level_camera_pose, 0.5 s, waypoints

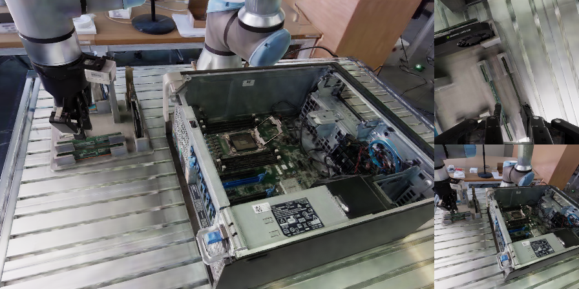R -231 423 417, 1 100 1, -1 1 -100, 29. Camera 504, 9 72 69, 99 -12 0
R442606354501600501499501400029

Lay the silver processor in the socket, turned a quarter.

R435605359500600500426500433054
